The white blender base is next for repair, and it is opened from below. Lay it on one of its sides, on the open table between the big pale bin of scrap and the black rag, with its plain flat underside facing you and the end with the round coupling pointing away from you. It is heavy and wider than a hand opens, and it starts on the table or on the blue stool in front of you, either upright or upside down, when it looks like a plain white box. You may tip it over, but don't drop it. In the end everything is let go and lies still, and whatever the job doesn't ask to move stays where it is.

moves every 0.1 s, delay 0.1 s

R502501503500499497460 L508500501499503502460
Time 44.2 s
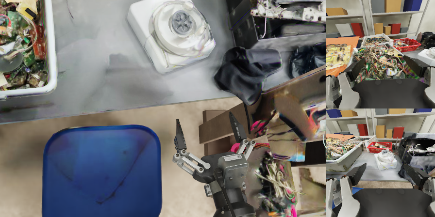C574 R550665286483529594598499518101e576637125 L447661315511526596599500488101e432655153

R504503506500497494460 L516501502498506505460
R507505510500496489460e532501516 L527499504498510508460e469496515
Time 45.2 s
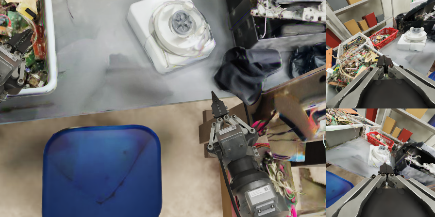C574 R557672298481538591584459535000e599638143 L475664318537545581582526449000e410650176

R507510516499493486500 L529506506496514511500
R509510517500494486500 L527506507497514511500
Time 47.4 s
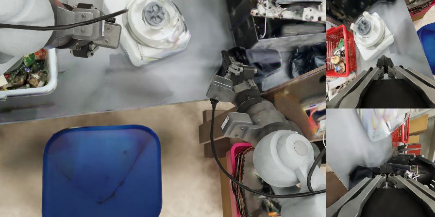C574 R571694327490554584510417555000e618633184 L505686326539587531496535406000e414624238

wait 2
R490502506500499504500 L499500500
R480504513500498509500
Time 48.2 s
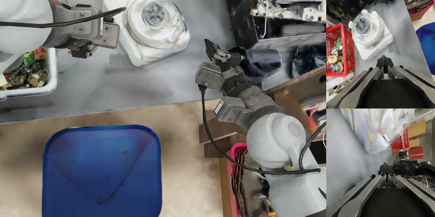C574 R561697335479553582520420556000e611639191 L504686326539588529497533406000e414624238

R486515521499498511500 L495498502497498501500
R491513516499498510500 L494497503497497501500
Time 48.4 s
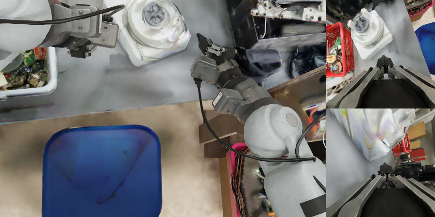C574 R557700339473551581525422557000e608641194 L504687326538588528497531405000e414624238

R494508509499498509500 L495497502497498501500e506501503
R497504502499500505500 L494498502496498501500e507501503
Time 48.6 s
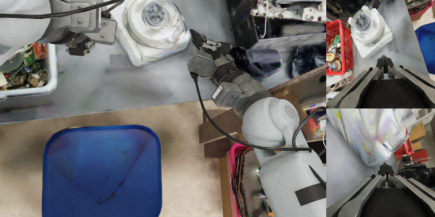C574 R554702342467550580529424559000e605643197 L502686326537589526499529404000e415623239

R496501499 L495499502496497501500
R493499495498501504500 L493500503496497501500
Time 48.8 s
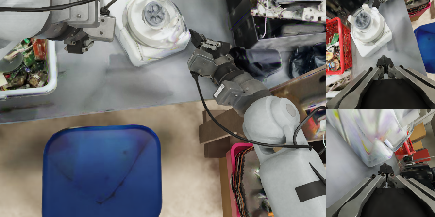C574 R554703342467550580531426559000e604643197 L501686326536591523500525403000e416623240

R491499492497501507500 L494498503497497501500
R489499488496502510500 L494498503497497501500
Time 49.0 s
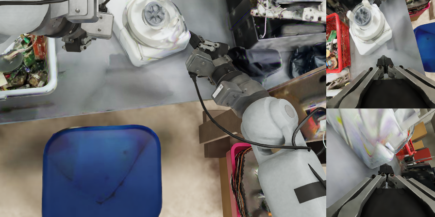C574 R553703341465550579535428560000e604644196 L500686326534591522502522403000e417623241

R485500484495503513500 L496498502497498501500
R481500482493503515500 L496498502497498501500
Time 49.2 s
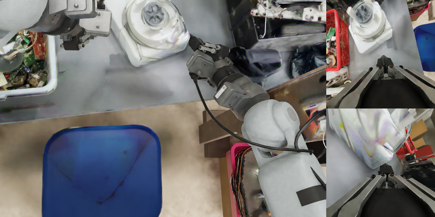C574 R552703338464550579543434561000e603644194 L499686327534592520503520402000e417622241

R481500481493504516500 L496499501
R481499483493504517500 L497499501499499501500
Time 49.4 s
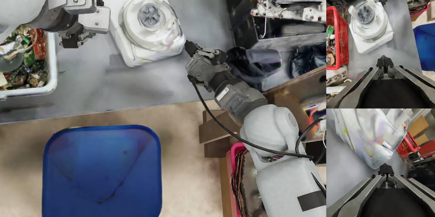C574 R549703335461550577552443563000e602646192 L498686327533592519504519402000e418622242

R481498483493504517500 L498499501
R481499484493504517500 L499499502
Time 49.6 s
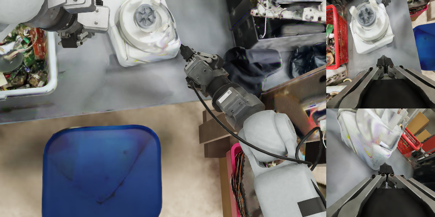C574 R547703333459549577559450564000e601647190 L498686327533593518505518402000e418621242

R480499484493504517500
R481499485492505516500
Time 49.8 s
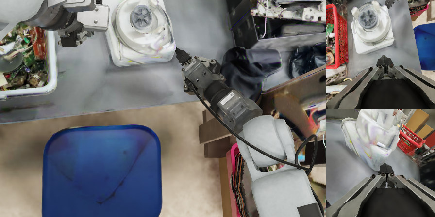C574 R544703330456548576567461564000e599648187 L498686327532593518505518402000e418621242

R481499485492505516500
R482498487494504516500
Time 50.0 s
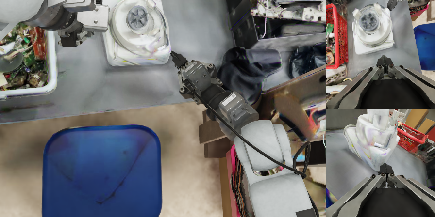C574 R541703328454547575573473562000e596650185 L498686327532593518505518402000e418621242

R484499489494503514500
R487500491495502511500
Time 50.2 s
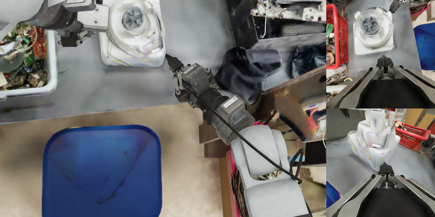C574 R538703325451545575579486560000e593652182 L498686327532593519505518402000e418621242

R488499492496502509500
R496499496498502505500 Le498495502
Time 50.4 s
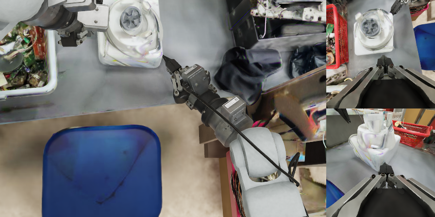C574 R537703325450545574580491559000e592652181 L498686327532593519505518402000e418621243

R503499499 Le497495503
R505499500 L497500501
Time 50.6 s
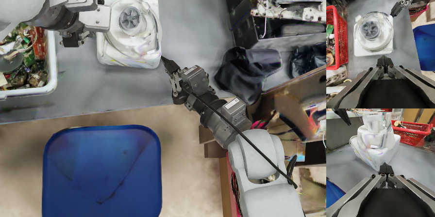C574 R537702324449544574581494559000e591653181 L498686327533593518504518402000e417620243

R507497500 L498500500
R508495501
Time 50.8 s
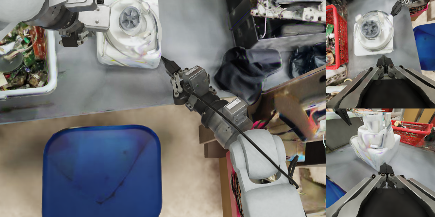C574 R537702324449544574581494559000e592652181 L498686327532593518505518402000e417620243

R508494501
R507494500
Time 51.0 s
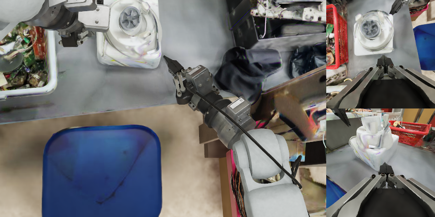C574 R539702324449544574581494559000e592652181 L498686327532593518505518402000e417620243

R508494500
R507494501
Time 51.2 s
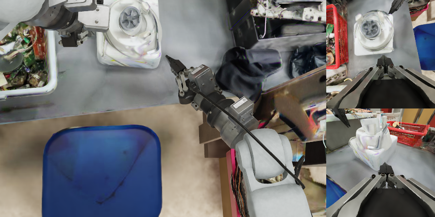C574 R540701324449544574581494559000e593652180 L498686327532593518505518402000e417620243

R504496501
R502497500
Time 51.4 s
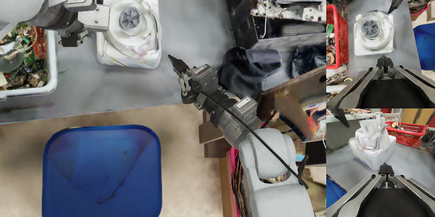C574 R541700324449544574581494559000e594651180 L498686327532593519505518402000e417620243

R501498500
hold
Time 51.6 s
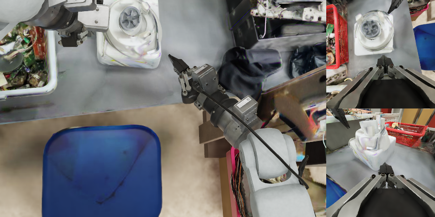C574 R541700324449544574581494559000e594651181 L498686327532593519505518402000e417620243

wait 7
R499501506499500502500 L499513503498499500500
R497503511498500503500 L498525506497499501500
R496505515498501504500 L498531505496499502500
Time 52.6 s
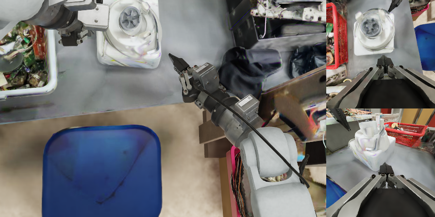C574 R541700325449544574581496559000e593652182 L498688328532593518505517402000e418620243

R493507515497500504500 L499530504496499502500
R492508513497500504500 L501524504497499502500
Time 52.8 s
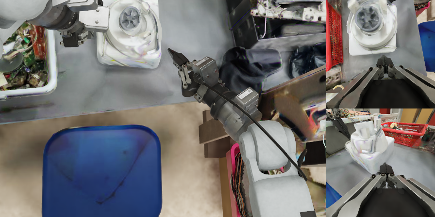C574 R540701328448543573581499558000e592652185 L498694329531594515505514401000e421621244

R493506512498500504500 L502520503497499502500
R493506508498500503500 L504513503497499501500
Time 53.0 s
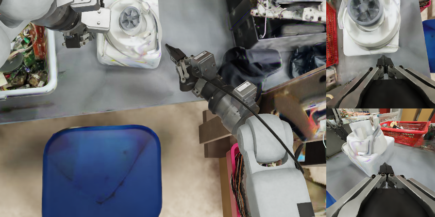C574 R539702331447543573581503558000e590653188 L498699329530594513506512401000e425621245

R494504506498500502500 L503508503
R494503503498500502500 L503504503499499501500
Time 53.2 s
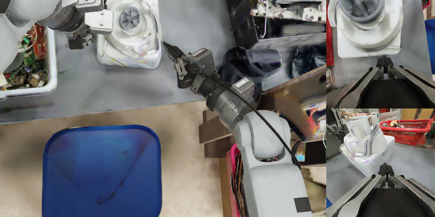C574 R538703333446543572581505558000e589653190 L499702329529595512507510401000e427621246

R494502502 L504503502
R494502501499499502500 L504501502499500501500
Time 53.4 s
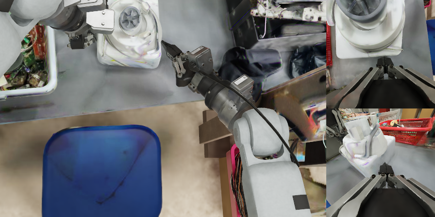C574 R537703333445543572581507558000e588653191 L500703330529595511507509401000e429621247

R494501501 L503500502e506492507
R492501499499499502500 L508497501e504492506
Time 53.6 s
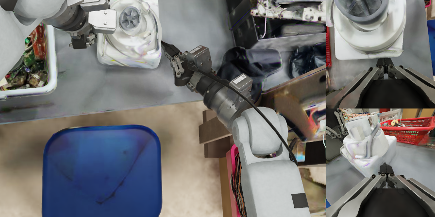C574 R536703333445543571581508558000e588653191 L500703330528595510508509401000e430621247

R488499497 L512495499500502499500
R483499496500497502500 L517493498500503498500
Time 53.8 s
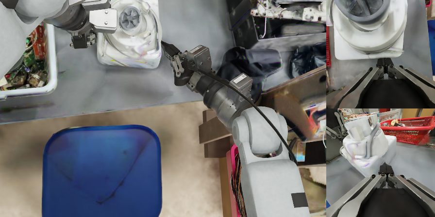C574 R536703333444543571581509558000e588653192 L500703330527596510508508401000e430620248

R478498494500496502500 L522491497500503497500
R479498494500496502500 L521491497500503497500
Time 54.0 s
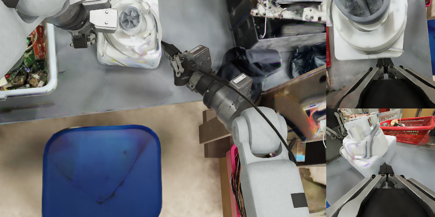C574 R536703333444543571581509558000e588653191 L500703330527596510508508401000e430619248

R480498495500496502500 L520492498501503496500
R480498494500496502500 L521492498501503496500
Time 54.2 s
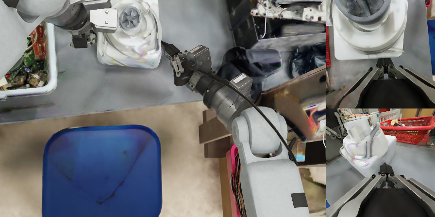C574 R536703333444543571581509558000e588653192 L500703330527596510508508401000e430619248

R480498494500496502500 L521492497501503497500
R480498494500496502500 L520492497501503497500
R480498494500496502500 L520492497501503497500
R480498494500496502500 L520492497500503496500
R480498494500496502500 L521492497500503496500
R476489494500496503500 L524482497502504495500
R472479494501495503500 L528473498504504493500
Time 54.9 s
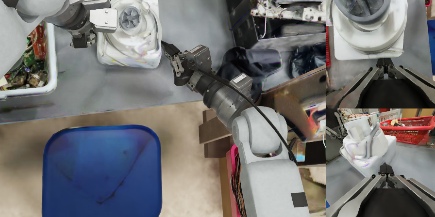C574 R536703333445543571581509558000e588653192 L500703330527596510508508401000e430619248

R471468496502495504500 L528464499506504491500
R470460498503495505500 L531460500507505489500
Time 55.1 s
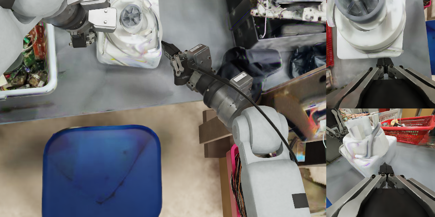C574 R536701333445544571581509557000e588653191 L500700330529595512508511401000e427619247

R471459498504495505500 L530459498508505488500
R471460496504495505500 L530459497509506488500
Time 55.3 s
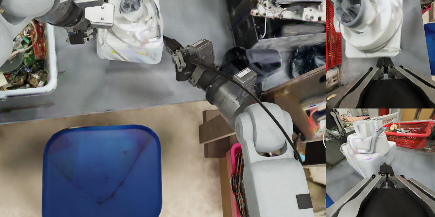C574 R536696334445543572582509557000e588653191 L500695331532593517508515401000e423620246

R470463495503495505500 L531463495508506488500
R471466495503495505500 L531466494507506489500
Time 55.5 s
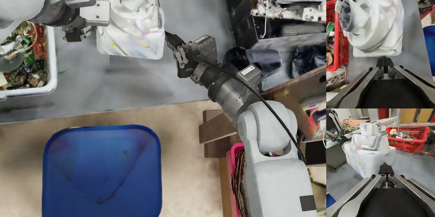C574 R536691335445542572582509557000e589653191 L500690332536591522509520402000e419621243

R470471493503495505500 L531469492506506490500
R470475492502494505500 L531471492506506490500
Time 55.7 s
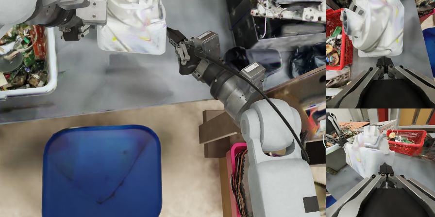C574 R536687336446541573582509556000e589653190 L500687332540588525509523403000e416622241

R471478491502494505500 L531473493505506491500
R472478491502494505500 L529474492505506492500
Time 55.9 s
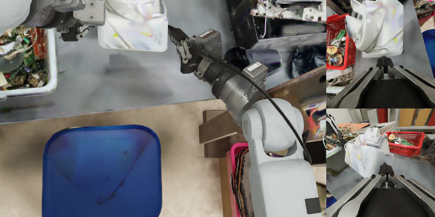C574 R536684336446540574582509556000e589653190 L500685332542586528509526404000e415623239

R472479490502494505500 L528474493505506492500
R474480490502495504500 L527474492504506492500
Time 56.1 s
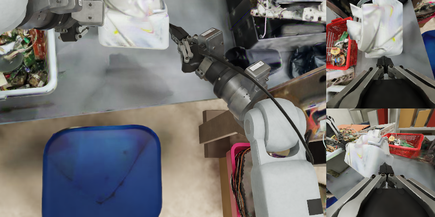C574 R536682335445540574582510556000e589653190 L500683332544585529509528404000e413623238

R473481490502495504500 L527475492504506492500
R474481491502495504500 L527475493505506492500
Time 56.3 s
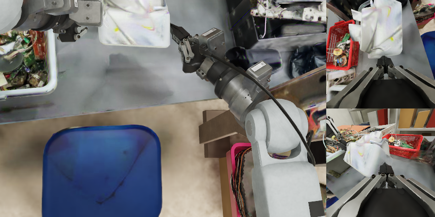C574 R536681335446539574583510555000e589653189 L500681332547583531509530405000e412624237

R474481490502495505500 L527476492505506493500
R475481489502495505500 L527476491504506493500
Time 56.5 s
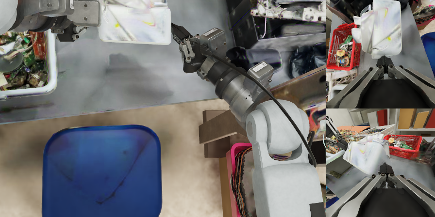C574 R536680335446539574583510555000e590653188 L500680332548582532509532406000e411624236

R476481488502495504500 L528475489505506492500
R476480487502495504500 L528475489505506492500
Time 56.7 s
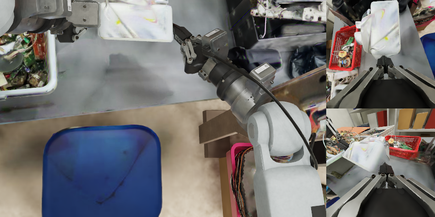C574 R537679334446539575583510555000e590653187 L501678331550580533509533406000e410625235

R480479483503496505500 L529475483506507491500
R482478479503496505500 L531473480508507490500
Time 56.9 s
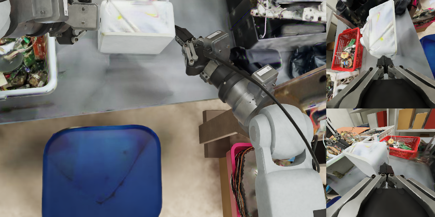C574 R538677332446538575584511554000e590653185 L502676330553577536509537407000e408626232

R482482477503496505500e507497482 L533478476507507490500
R482484479503496504500e507497484 L534482476505507491500
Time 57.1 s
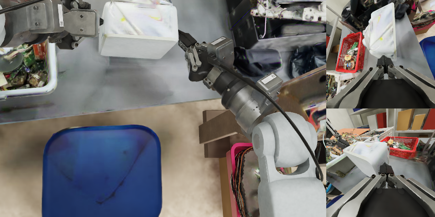C574 R539675329447537576584511553000e592652181 L504674327557573538509540409000e406628228

R480487480502495504500 L532485477504506492500
R478486482502495505500 L529483481504506493500
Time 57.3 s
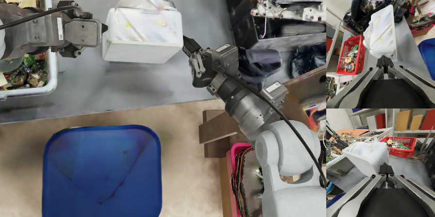C574 R541676326448537577585511552000e593652178 L505674325558571539510542410000e405629226

R476485487503495504500 L528483484503506494500
R475486488503495504500 L527485486503505494500
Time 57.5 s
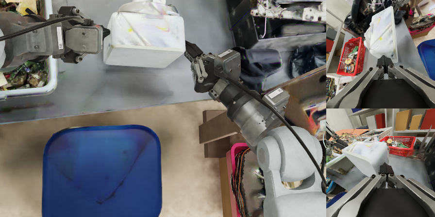C574 R542676325448537577585511552000e593652177 L506674323559570540510543410000e404630224

R476487488503494504500 L527486485503505494500
R477488487503494504500 L527488482503506494500
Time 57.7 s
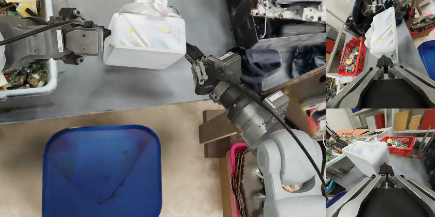C574 R542676324448537577585511552000e593651175 L507674323560569541510544411000e404631223

R477487487503494504500 L527488483503506494500
R476487487502494505500 L526488484503505494500
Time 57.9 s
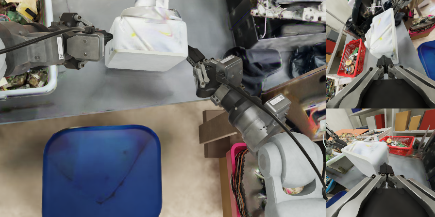C574 R543677323449537578585510551000e594651174 L508674321561568541510544411000e404632222

R474486490502494505500 L524486487502505495500
R473485492503494504500 L523485489502505496500
